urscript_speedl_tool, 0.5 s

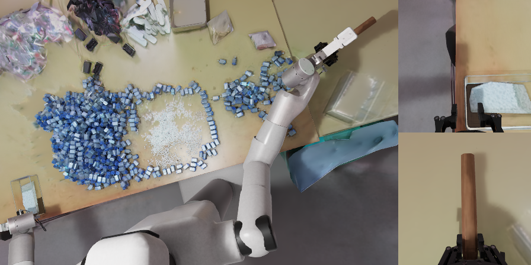R 270 1017 333, 57 66 48, 58 9 -81, 24. L -1041 1000 -357, -71 67 -21, -29 0 96, 33. Camera 1116, -21 98 4, 98 21 0

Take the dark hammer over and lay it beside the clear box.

speedl(in_tool([0.037, -0.009, -0.025, 0.28, 0.25, -0.20]), a=5) # right
rq_move(255) # right
speedl(in_tool([-0.005, 0.041, -0.032, -0.15, -0.02, 0.11]), a=5) # left
rq_move(96) # left
